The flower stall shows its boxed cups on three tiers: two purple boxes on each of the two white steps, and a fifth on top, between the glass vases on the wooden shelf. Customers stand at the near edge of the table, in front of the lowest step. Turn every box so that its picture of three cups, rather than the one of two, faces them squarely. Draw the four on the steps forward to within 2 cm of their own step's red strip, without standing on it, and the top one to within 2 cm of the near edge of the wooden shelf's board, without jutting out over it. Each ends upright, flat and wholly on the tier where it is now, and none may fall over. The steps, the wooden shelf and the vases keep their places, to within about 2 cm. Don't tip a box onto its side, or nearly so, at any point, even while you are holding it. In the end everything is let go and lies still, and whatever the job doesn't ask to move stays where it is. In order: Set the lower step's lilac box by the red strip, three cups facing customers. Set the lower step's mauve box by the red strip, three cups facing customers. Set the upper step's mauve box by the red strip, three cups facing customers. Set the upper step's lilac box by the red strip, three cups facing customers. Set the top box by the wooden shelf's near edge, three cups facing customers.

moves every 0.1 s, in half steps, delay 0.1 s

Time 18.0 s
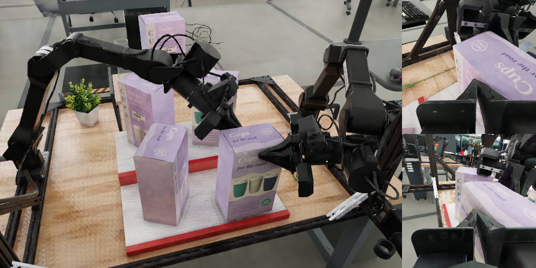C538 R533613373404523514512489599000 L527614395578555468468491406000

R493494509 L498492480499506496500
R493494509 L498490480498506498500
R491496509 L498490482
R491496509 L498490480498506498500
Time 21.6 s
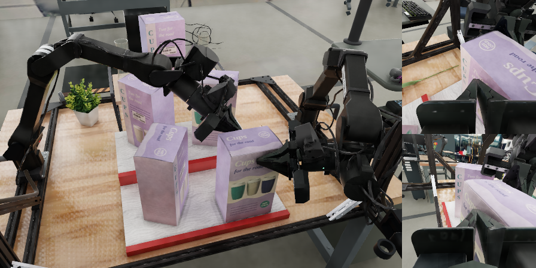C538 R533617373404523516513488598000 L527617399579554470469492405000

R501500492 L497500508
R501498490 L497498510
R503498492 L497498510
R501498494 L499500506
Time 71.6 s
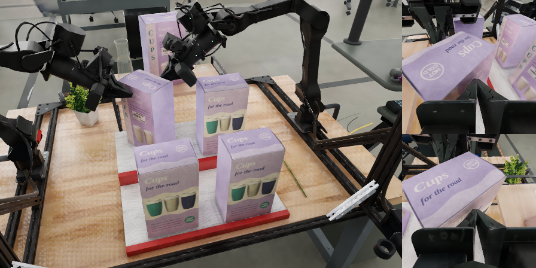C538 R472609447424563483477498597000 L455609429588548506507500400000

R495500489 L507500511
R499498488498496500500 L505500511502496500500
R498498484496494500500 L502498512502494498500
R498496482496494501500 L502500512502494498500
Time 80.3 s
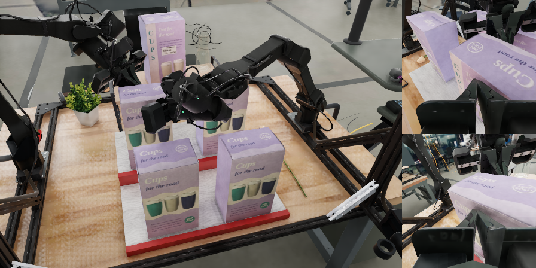C538 R467608412416529545551517584000 L462608434576550459453499412000

R500504498 L500502504
R501502494 L499502506
R501502494498500500500 L499500508
R503500492 L499500506
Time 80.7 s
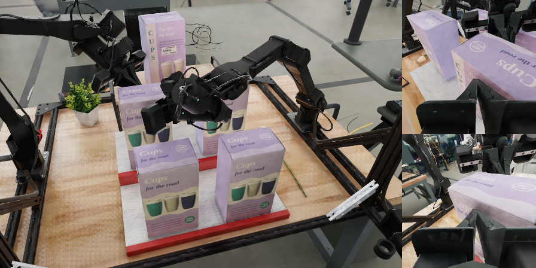C538 R468608411416530545551516584000 L462609435576551459453500412000

R503500494 L499500508
R503500490 L497498508
R503498488 L497498510
R503498490 L499498510
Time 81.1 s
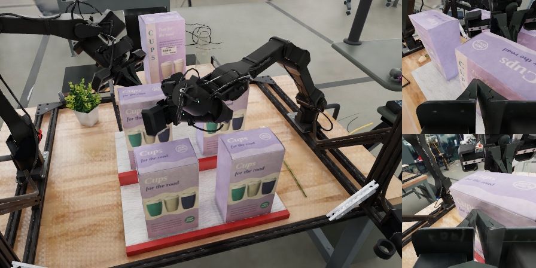C538 R468608409416530545551517584000 L461608436576551459453500412000

R503498492 L499500510500498500500
R501500494 L498500504
hold
hold
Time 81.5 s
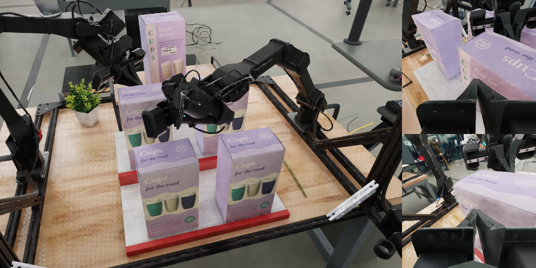C538 R468608408416530545551517584000 L461608437576551460453500412000

hold
hold
R502488500500498498500 L499490508
R506476497 L497480512
R507474495502496498500 L496476514500498498500
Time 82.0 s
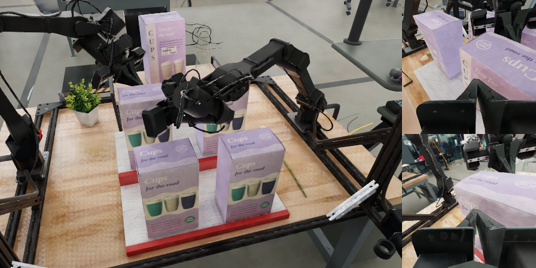C538 R469606408416531544551516585000 L461606439576551460454500411000

R506474501502494498500 L496478518499496496500
R506476503502494496500 L495480522499494496500
R504484502502496496500 L498486516
R503484504502496496500 L498488516498496498500
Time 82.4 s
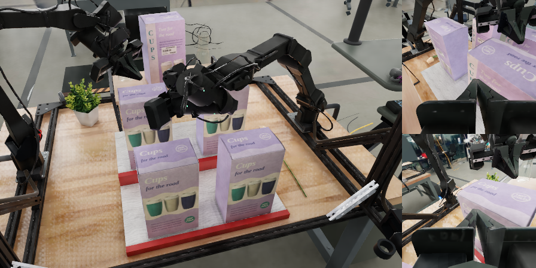C538 R470601408415532542548514587000 L460603443579549462457501410000

R505482507502494496500 L496484520
R503484508502494498500 L496486518498496498500
R503486510502494496500 L496486516498496498500
R505486511502494496500 L498486520499496496500
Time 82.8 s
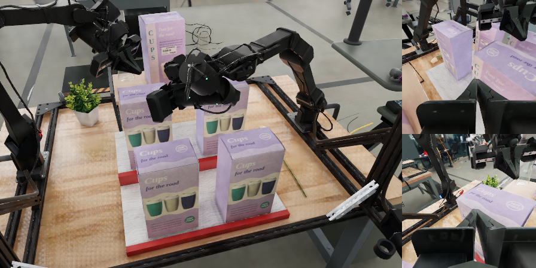C538 R470598410414533539545512588000 L459600446580547464459500409000

R503486510 L496486518
R502486512502496496500 L496486516500496498500
R502490514502496496500 L496484520498496498500
R504490515502496498500 L498486518
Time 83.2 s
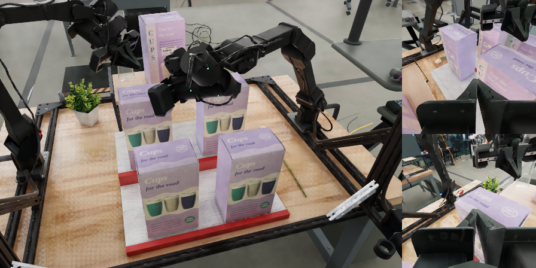C538 R471595412414534537543510590000 L458597450582546466462500408000

R504492517502496498500 L498486516499496496500
R503490521502496496500 L496482518499496496500
R502490516 L496484518
R502492516 L496484516498496498500
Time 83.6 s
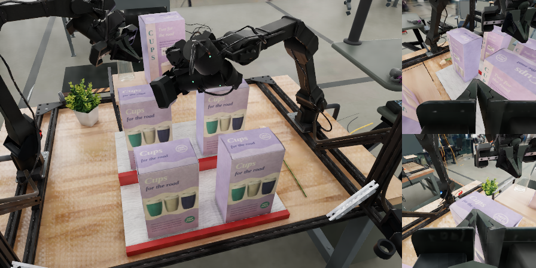C538 R471592416413535536541508591000 L458594453584543468464499407000

R503492521502496498500 L496484518500496498500
R502492516 L496488516
R502492518 L496486516498496498500
R503494521500496498500 L496484520499496496500
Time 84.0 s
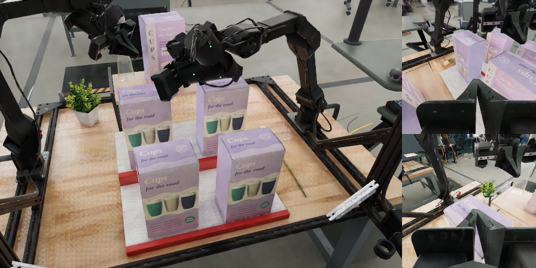C538 R472591420413535535540506592000 L457592456585543470466500406000

R502496514 L498486516
R500494518 L498486516500498498500
R503494523502498500500 L496484518498496498500
R502496516 L496488514
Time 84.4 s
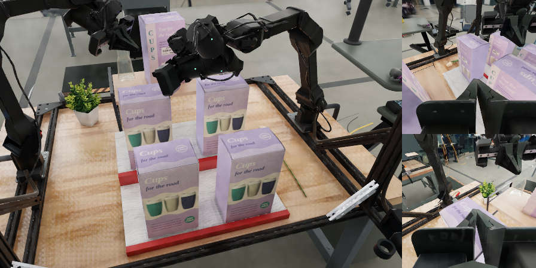C538 R473589424413536533538507592000 L456589460587541472469500405000

R502496516502496498500 L498488514498498498500
R503494521 L498484518500498496500
R502498516 L496488514
R502496516 L496490516498496498500
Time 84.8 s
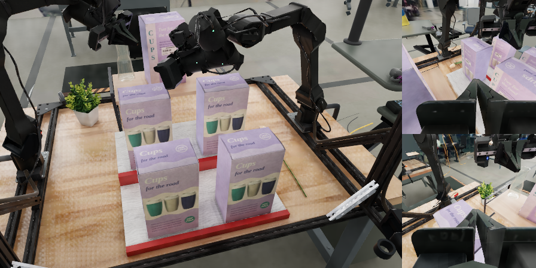C538 R473588428413536533537506593000 L455586463588539473471500404000

R502496520500498500500 L498486520
R501496526500496498500 L497480524499496496500
R501496528 L497482522
R503496529502496500500 L495482524499496496500
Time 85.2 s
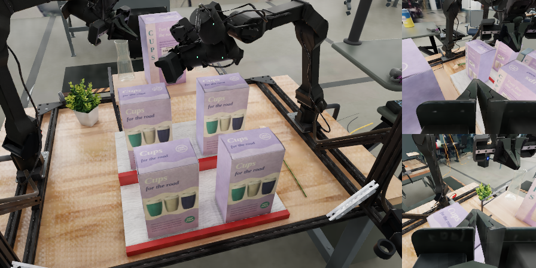C538 R473587432412537531535506593000 L455583468590537475473499404000

R503496527 L497482524500496496500
R503496527 L497484524500496496500
R503494529500498498500 L497484526499496496500
R503496529 L497484526499496496500
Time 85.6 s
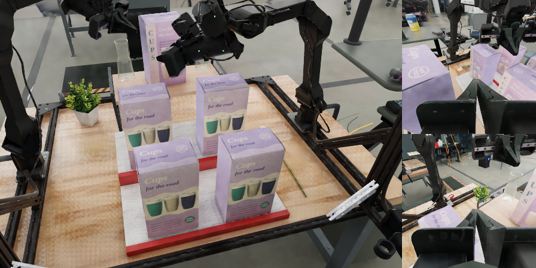C538 R474586438412536530534506594000 L454580473591534477476500403000

R503494527502496498500 L497482524499496496500
R501496526 L497484526
R501496526 L499484526498496498500
R502498516 L500492516
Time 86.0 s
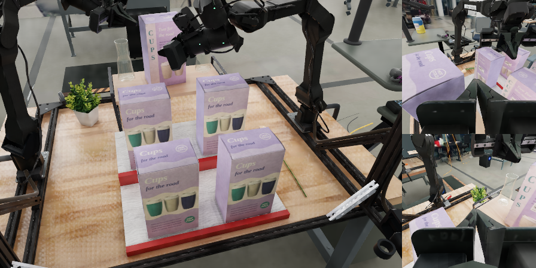C538 R474585444412537529533504594000 L454577478592533480479500402000

R502498516 L500492516500498496500
R502496520500496500500 L499488522500498496500
R502498516 L498490516
R502496518 L500492516498496498500
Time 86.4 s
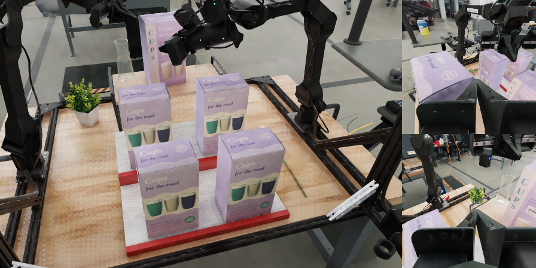C538 R474583448411537528531504595000 L453575481593531482481500402000

R502498520 L502490520
R502498514 L500492516
R502498516502498500500 L500492518500498496500
R502496520 L501490522500496496500
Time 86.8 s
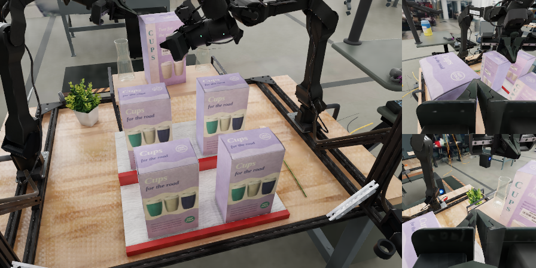C538 R475583451411537527531505595000 L454573485594529483482500402000

R502498518 L502492516
R502498516500498498500 L502492516500498498500
R502494520 L503492523500498496500
R501492526502496500500 L503492529499496496500
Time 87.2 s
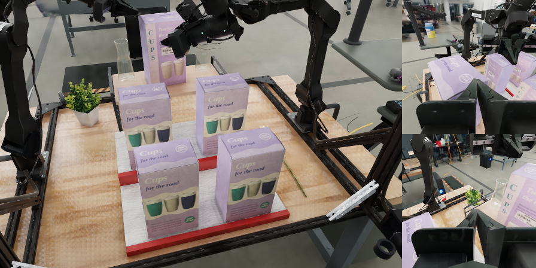C538 R475582455411537526530504595000 L454572489595527485484500401000

R503494529 L503492529499496496500
R505496527 L504494529499496496500
R503496525500496498500 L506494529
R503494527 L506496529500496496500
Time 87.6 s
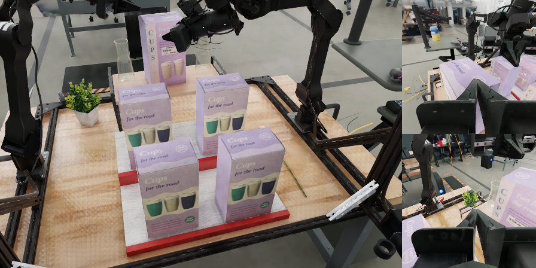C538 R475580461411537525529504596000 L455571495596525487487499401000

R503494527502496500500 L506496529
R505494527 L506498529500496496500
R503494527500496500500 L507498527
R503496527 L509502527
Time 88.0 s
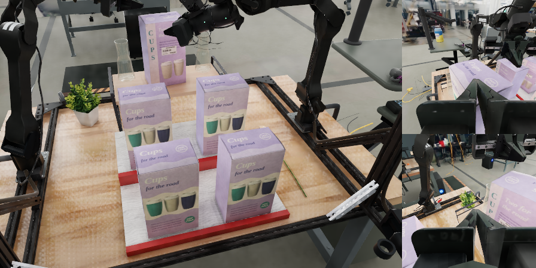C538 R476579467410537523526503596000 L456570501597522490490500401000

R503496525502496498500 L509504525498498498500
R502498514 L506502517
R502496512 L506502513
R502496516500496500500 L506502513
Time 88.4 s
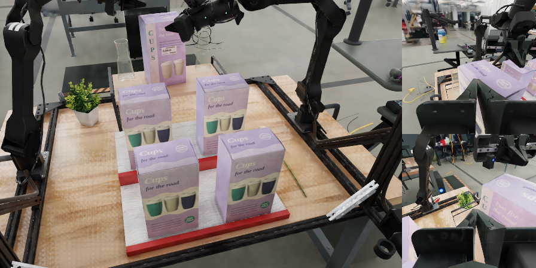C538 R476578471410537522524502597000 L458571505597522491491499400000

R502496518 L508506515500500498500
R502498516 L506504513
R502498514 L509508511
R502498512502498498500 L509506509
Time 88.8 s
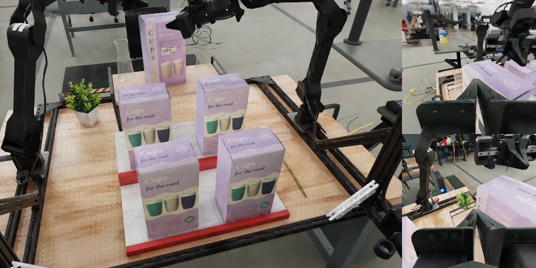C538 R477578474410537521524503597000 L459572507597521491491499400000

R501498512 L507504509500498500500
R501498510502496500500 L505504507
R501498508 L505506507
R501500510 L505506505
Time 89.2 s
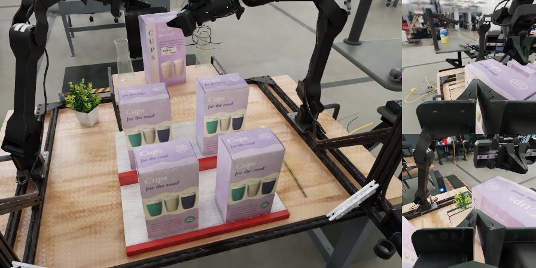C538 R477577477409537519521502598000 L460573509597521492492499400000

R501500510 L505506505
R501498508 L505506505
R501500506500498498500 L505506507
R501498506 L505506505
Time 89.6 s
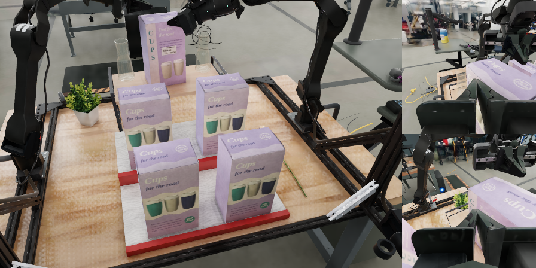C538 R477577479409538519521502598000 L461574510597521492492500400000

R501496508 L505508505
R501498508502498500500 L506508503
R501500508 L506508503
R501500508 L508508503500498502500
